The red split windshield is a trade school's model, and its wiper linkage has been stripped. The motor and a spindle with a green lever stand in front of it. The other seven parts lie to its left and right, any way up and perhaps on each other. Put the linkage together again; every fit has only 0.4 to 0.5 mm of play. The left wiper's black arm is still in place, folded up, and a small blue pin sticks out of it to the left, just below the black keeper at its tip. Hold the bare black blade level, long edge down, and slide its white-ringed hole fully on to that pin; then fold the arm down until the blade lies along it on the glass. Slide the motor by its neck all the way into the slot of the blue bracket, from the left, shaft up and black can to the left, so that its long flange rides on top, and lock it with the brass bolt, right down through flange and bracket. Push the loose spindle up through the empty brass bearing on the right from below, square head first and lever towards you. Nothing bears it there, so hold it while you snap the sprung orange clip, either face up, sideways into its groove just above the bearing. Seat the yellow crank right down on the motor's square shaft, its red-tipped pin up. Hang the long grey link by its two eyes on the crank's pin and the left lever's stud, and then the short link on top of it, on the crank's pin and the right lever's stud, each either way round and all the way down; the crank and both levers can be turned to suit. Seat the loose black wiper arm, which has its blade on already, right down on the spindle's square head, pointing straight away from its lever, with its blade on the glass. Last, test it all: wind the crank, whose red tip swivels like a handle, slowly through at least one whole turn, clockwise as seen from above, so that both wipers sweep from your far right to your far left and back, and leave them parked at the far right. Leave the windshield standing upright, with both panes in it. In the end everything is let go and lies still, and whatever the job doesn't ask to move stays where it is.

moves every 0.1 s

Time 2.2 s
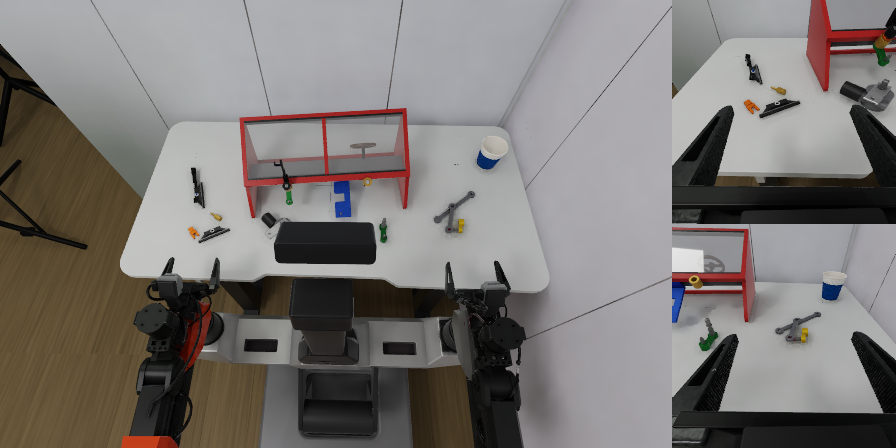C561 R574691332500498600600496500101 L410696338502503600600501498101

L500501501493501504460
L499502502486501508460
L499501503483502510460
L499501503483502510470
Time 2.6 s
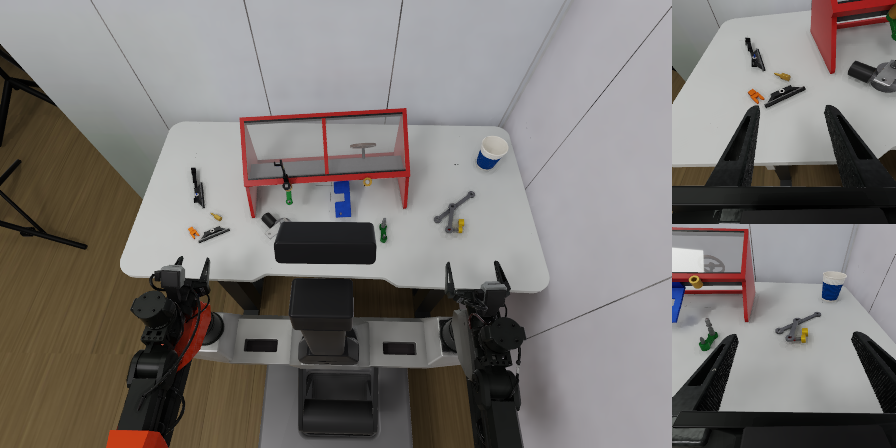C561 R574691332500498600600496500101 L410697338501518598599510497055

L500501504483503509482
L499501504483503509494
L499502505483504509500
L500502505483505509500
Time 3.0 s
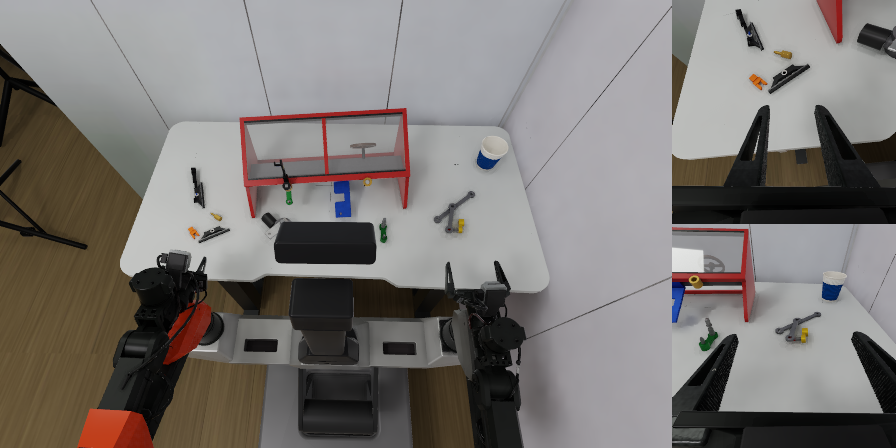C561 R574691332500498600600496500101 L409699339501540592597522489038

L501502506483506509500
L499502506483505509500
L499503507484506509500
L499503507484505508500
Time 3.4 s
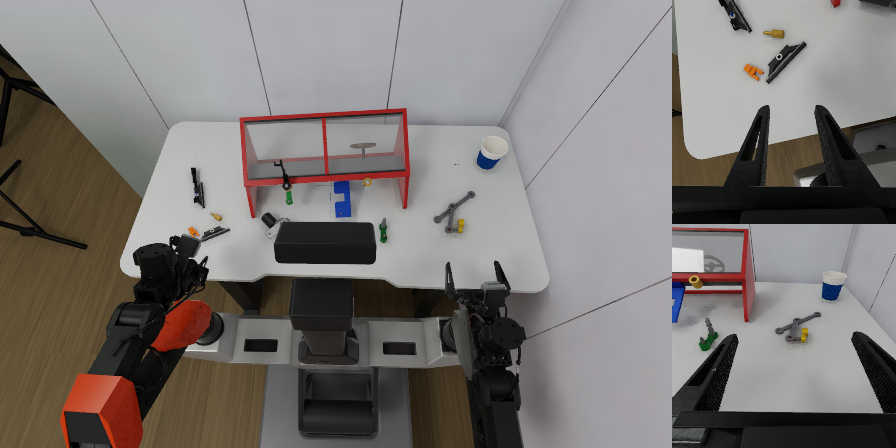C561 R574691332500498600600496500101 L409700341502560580591532474038

L498504507483505508500
L500504508483508509500
L500505508483507508500
L500505508484508507500
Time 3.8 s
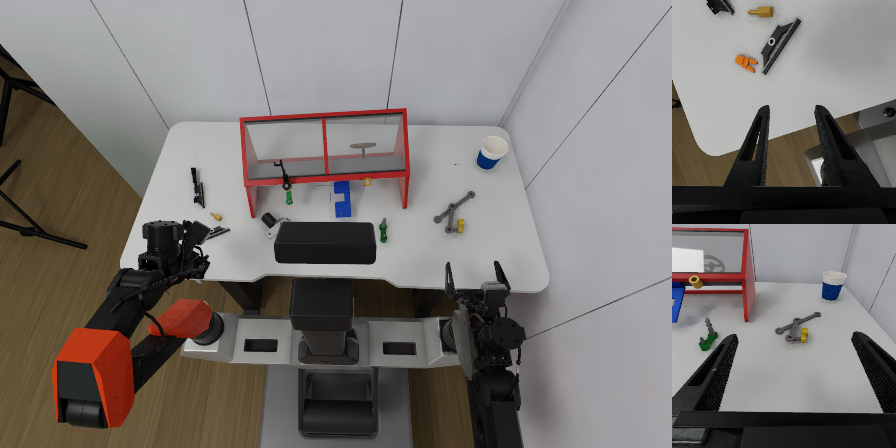C561 R574691332500498600600496500101 L409702344499578563583535457038

L500505509484508507500
L499505510484507507500
L499505512483508508500
L499505513483509508500
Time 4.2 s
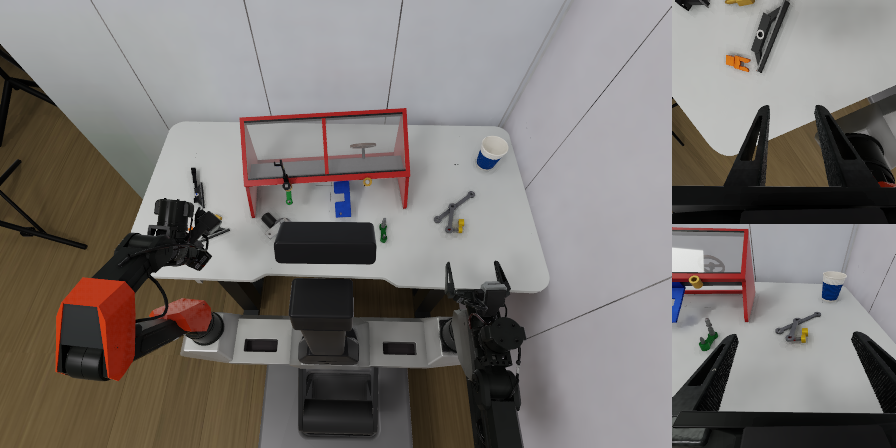C561 R574691332500498600600496500101 L408705348496590544574532441038

L499506514483509507500
L498507515484508506500
L498508517484508506500
L497509518484509507500
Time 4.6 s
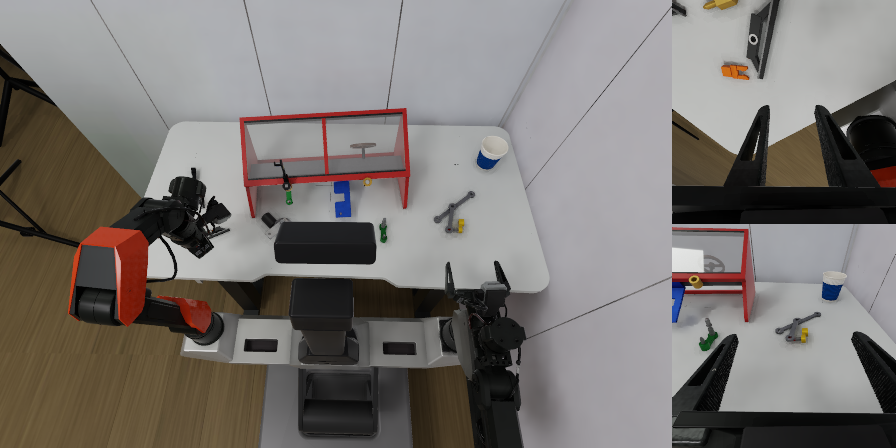C561 R574691332500498600600496500101 L408707352492596527565526428038

L496511520483509507500
L496512522483508506500
L495513522484508506500
L495512520487507505500
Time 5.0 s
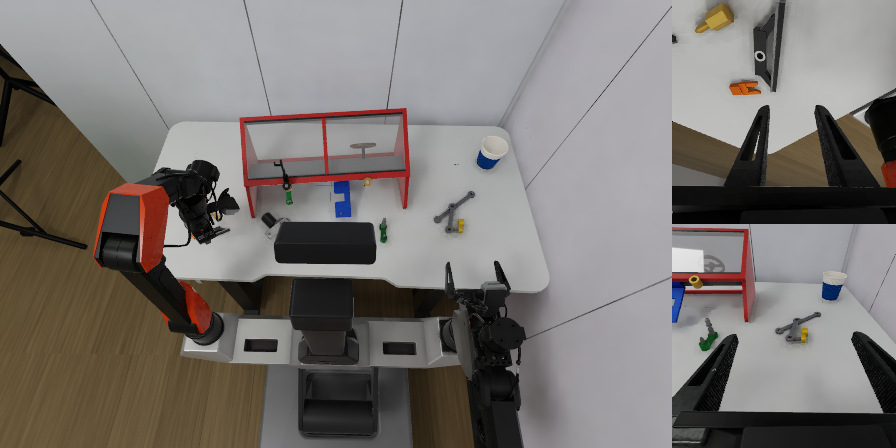C561 R574691332500498600600496500101 L406712361483598504552513415038

L495511517490505504500
L497506510494502502500
L498505507495502501500
L498505507495503502500
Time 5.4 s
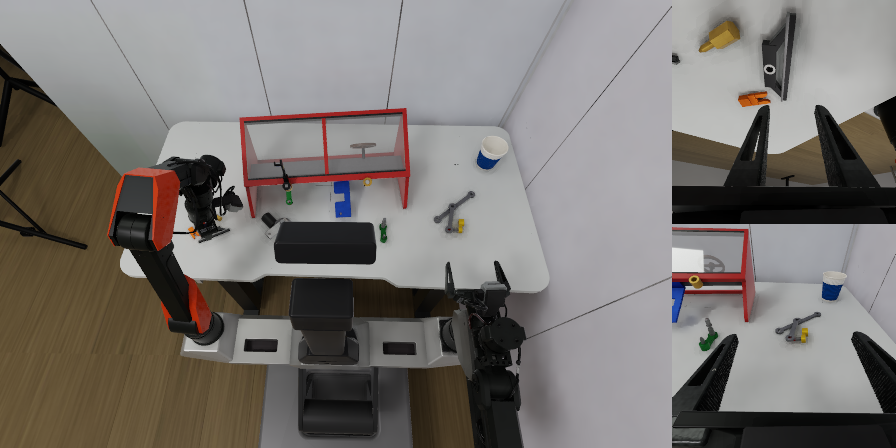C561 R574691332500498600600496500101 L405715365480598496548507412038

L497507508495502502500
L498507507495502501500
L498505506496502501500
L497504506496502501500
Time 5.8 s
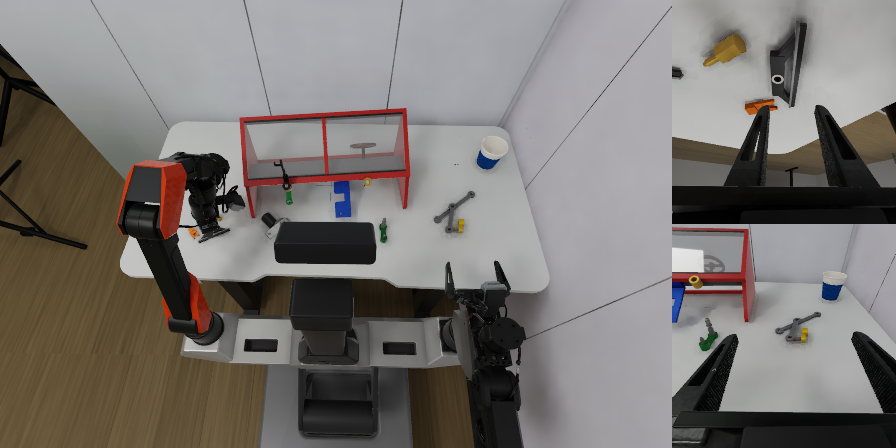C561 R574691332500498600600496500101 L404717367477597491545502411038

L497505506496502501500
L498504505497501501500
L498502502
hold
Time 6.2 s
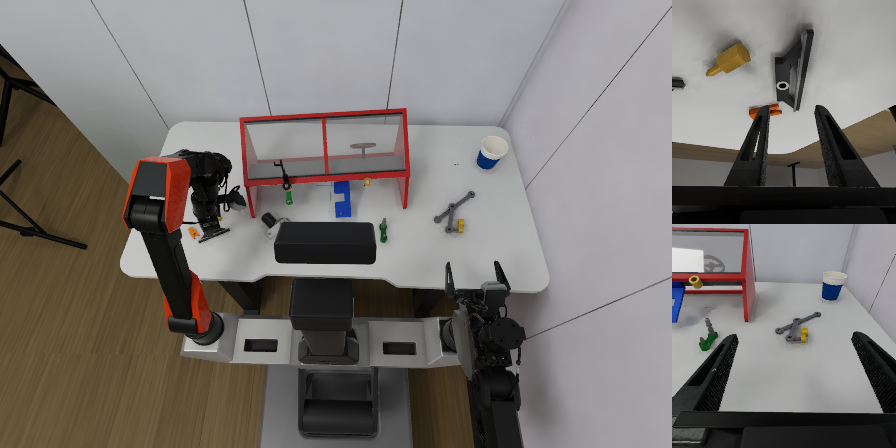C561 R574691332500498600600496500101 L404719368476596488543499410038

hold
hold
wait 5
L499505500
L498510499
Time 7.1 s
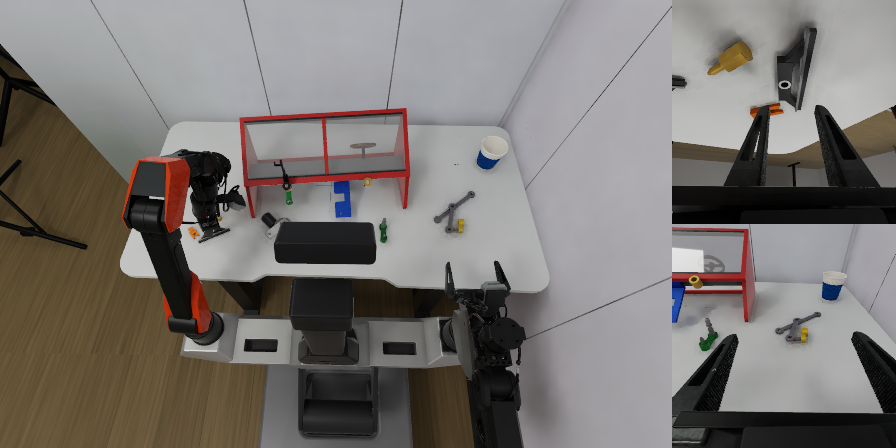C561 R574691332500498600600496500101 L404719368476596488543500410038

L497512498
L497511497
L498508498
L498507498
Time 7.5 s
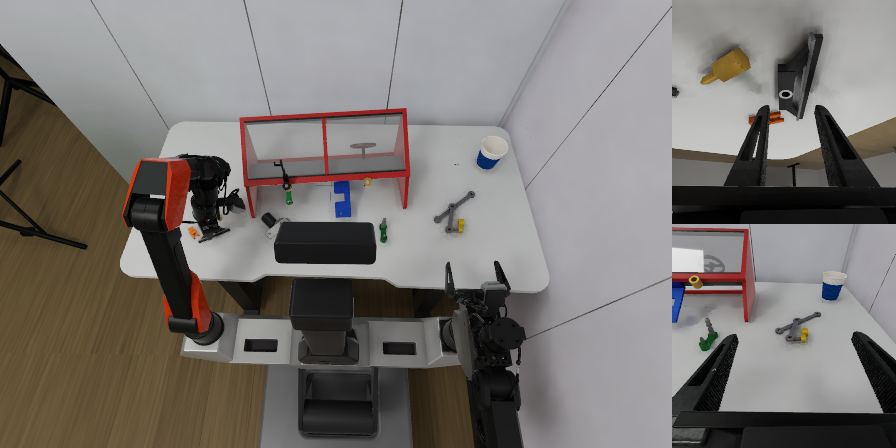C561 R574691332500498600600496500101 L403722368476596488543500410038

L498508498
L498509498
L499507498
L499504498
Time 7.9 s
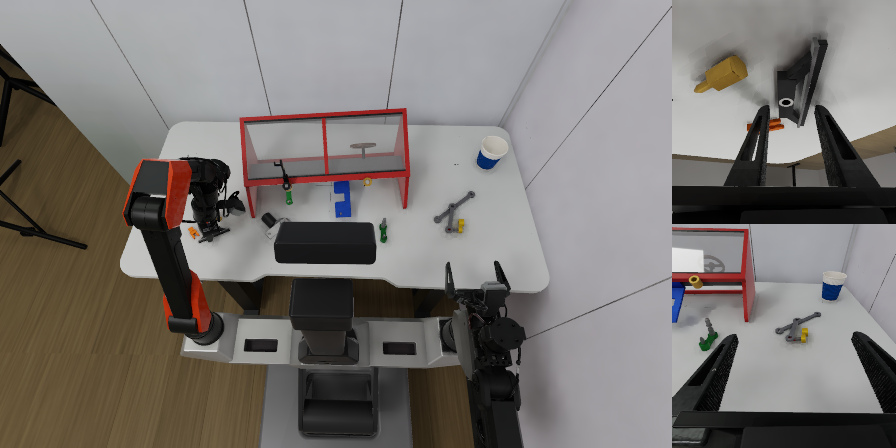C561 R574691332500498600600496500101 L402725368476596488543499410038

L500502499
hold
hold
hold
L500501499500500500462
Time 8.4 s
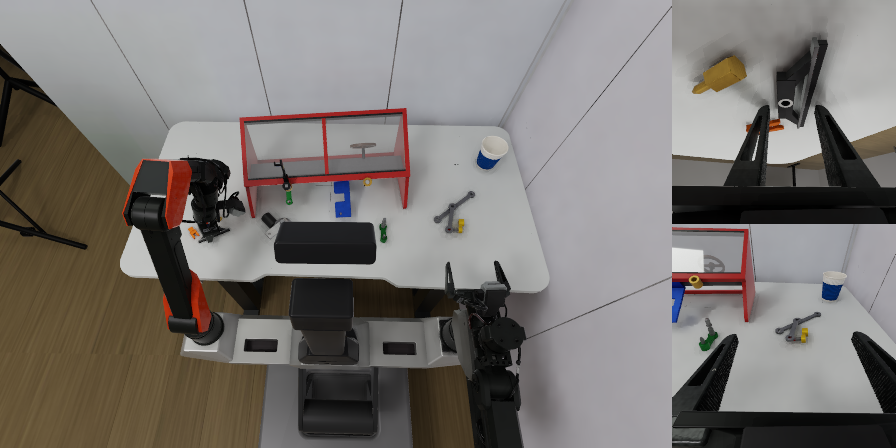C561 R574691332500498600600496500101 L402725368476596488543499410038

L500501499500500500462
L500500500500500500476
L500500500500500500476
L500500500500500500476
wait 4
R498486502499498508460 L502488501502501498490
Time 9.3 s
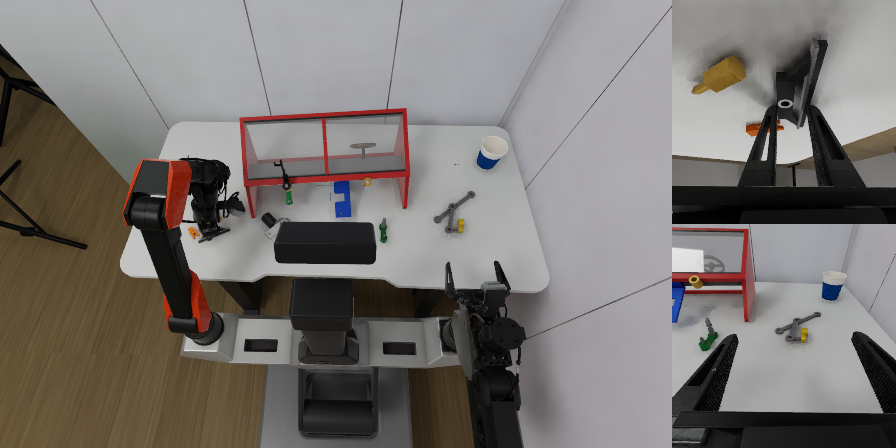C561 R574691332500498600600496500101 L402725367476596488543499410025

R495472505498496515460 L505475502504503496490
R493463509497494517460 L511475506510506493490
R493464512497494517460 L515482508515508490490
R490466516496494517460 L517489507515509489490
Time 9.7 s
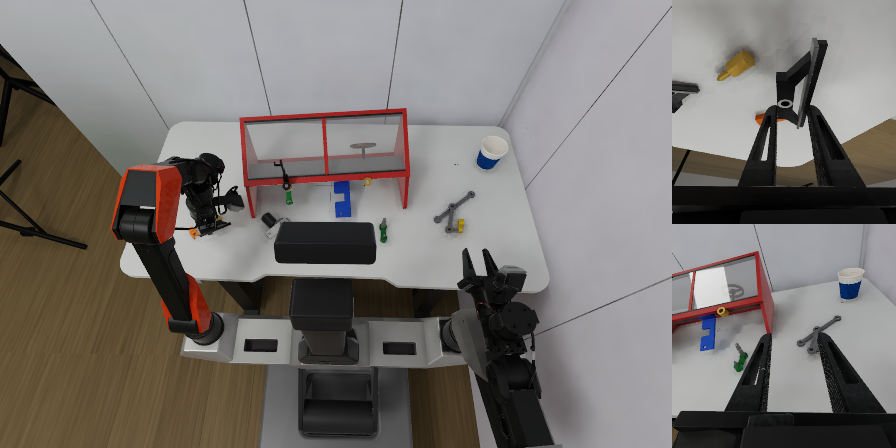C561 R571678335493501600597523506031 L406718369486599501536506407025

R489466518496494517461 L517490504514509490490
R494479512497498510477 L511493503509506494490
R490480513497496510495 L510493502508507495490
R491476518496498514500 L514492504511509493490
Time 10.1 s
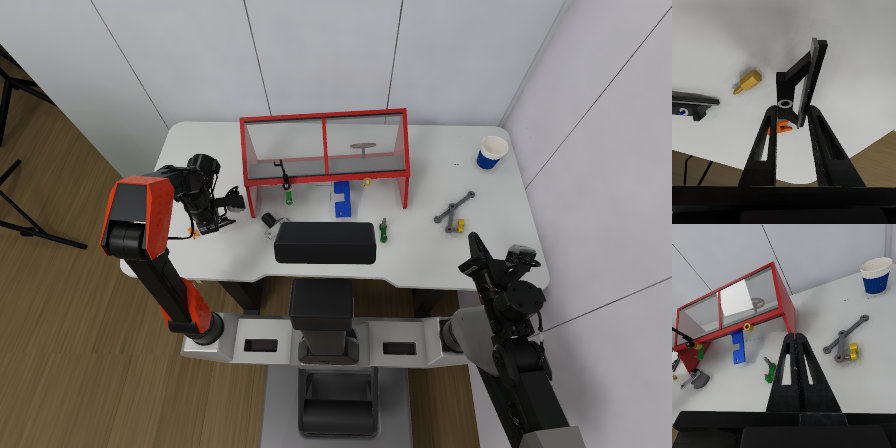C561 R568669341488504599591542509000 L410715371497599515527516405025

R492480516497498510500 L511492503509506495490
R487482517497496509500 L511490502510507495490
R484480521496496513500 L514490503511509493490
R485482519497496510500 L511491501509507495490
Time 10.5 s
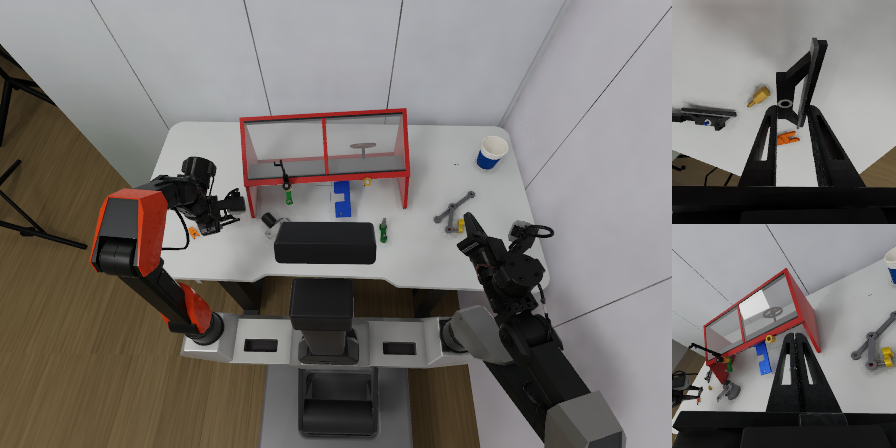C561 R564662348484507598582556510000 L415712371507596528520526406025

R485485520497497510500 L510490502510507496490
R482483523496497513500 L513489502511509495490
R482485522496497510500 L512490501510508495490
R481488523496497510500 L512489502510508496490
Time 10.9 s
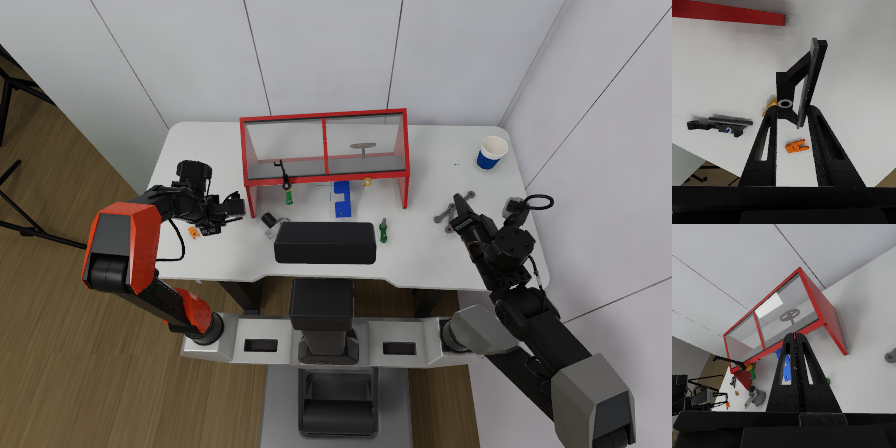C561 R559657355480509598574567509000 L418709372516591538514536408025

R478488524496497512500 L512488502511509495490
R478489523496497511500 L512489502510508496490
R476492523495497510500 L511488502510507496490
R474492525495498511500 L512488503511508495490
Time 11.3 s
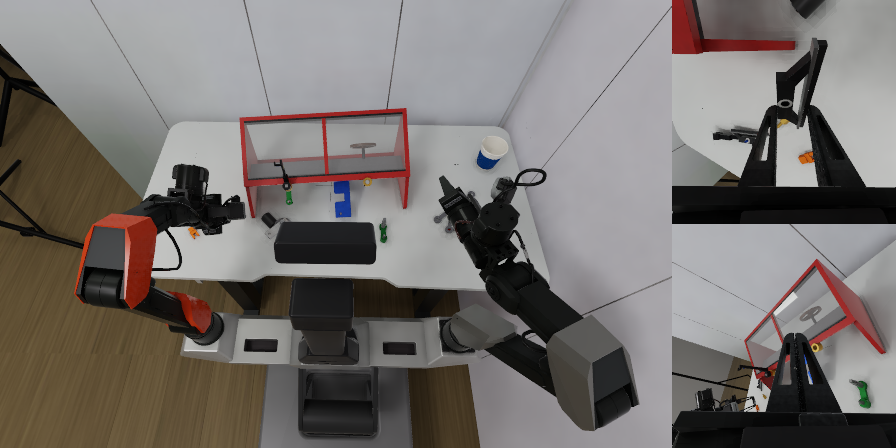C561 R550653365475510596559580507000 L423705373527584548506548413025

R473493525495498511500 L512488503511507496490
R471496523495497511500 L511488504510507496490
R469497523495497511500 L513488504510508495490
R468499524495498510500 L512488505511507495490
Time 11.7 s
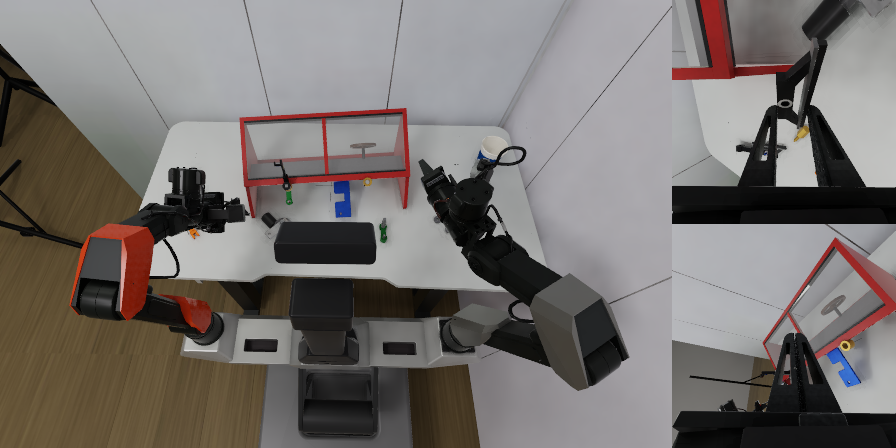C561 R539651375471512595545589502000 L427701375537574556501559420025

R467501523495498510500 L511487506511507496490
R466503521495497510500 L511487507511507496490
R465504520494498510500 L511486508511506495490
R478503513496499506500 L507491504506504497490
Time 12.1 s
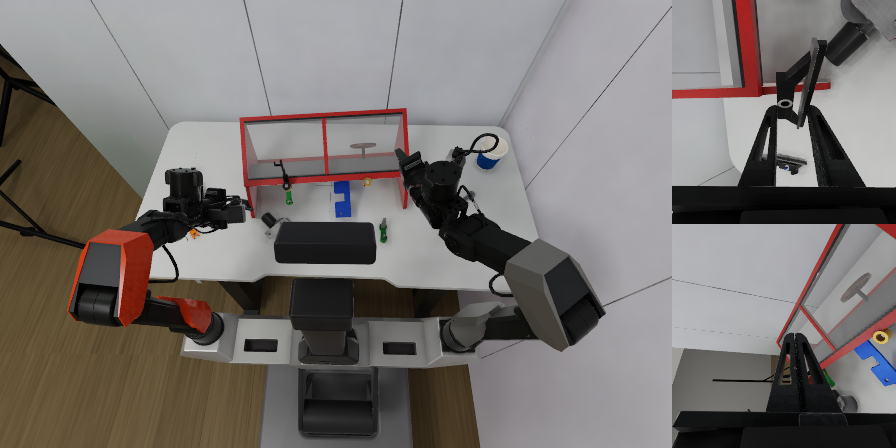C561 R528653383467515593532595496000 L431696378546564561499569428025

R476504511497498506500 L507491506506504496490
R472505513496498509500 L510489510509506495490
R464508516495498509500 L511488513510506494490
R477507511497499505500 L506494507505504497490
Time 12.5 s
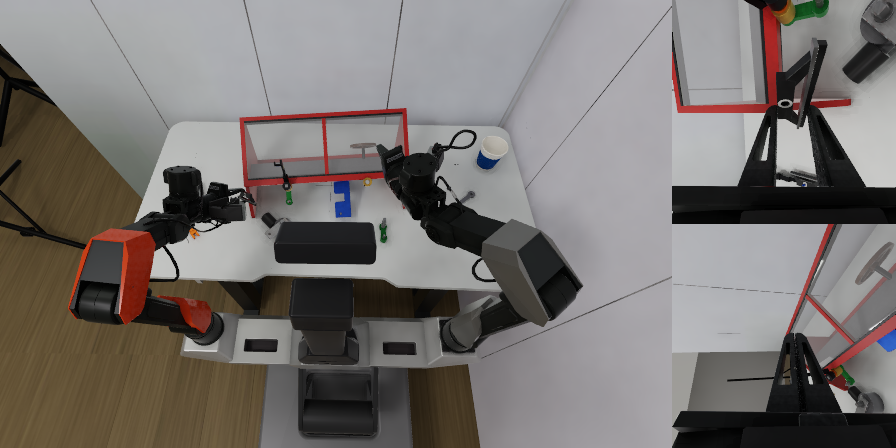C561 R519655387464516592522597491000 L435693381554555564498577436025

R476507509497499505500 L506494509505504496490
R472508510496499508500 L509490513508505494490
R463512512495498509500 L510489517509505493490
R476511508496499505500 L506494510505503496490
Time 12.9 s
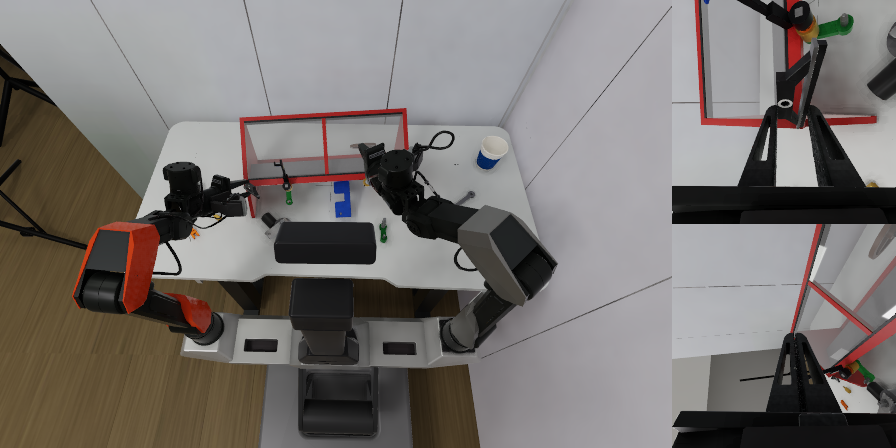C561 R508659392461518590512598485000 L439689386563544564500583444025

R476510506497499505500 L505493509505504496490
R472510507496499508500 L507489511507506495490
R464516508495498508500 L508488514509506494490
R476513505496499504500 L505494509505504496490
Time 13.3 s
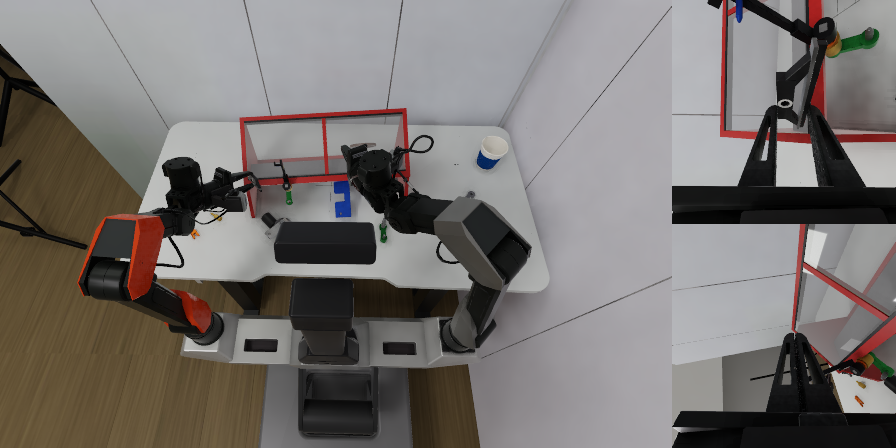C561 R498664395459520589503598480000 L442685390570533563502587451025

R477512503497499505500 L505494507505504496490
R473512503496499508500 L506491508508506496490
R465519504495499508500 L507489509510507495490
R477516503496499503500 L504495506505504497490
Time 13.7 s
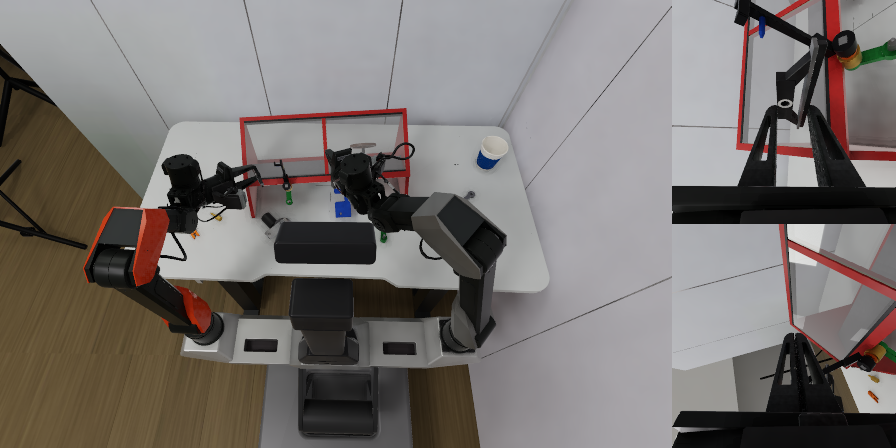C561 R488670396456521588494597474000 L444682392577523560504592460025

R477515501497499504500 L504496504505505497490
R474515500496499507500 L506492504508507497490
R467521500495499507500 L505491505508507497490
R478518500496499504500 L503495503505505498490
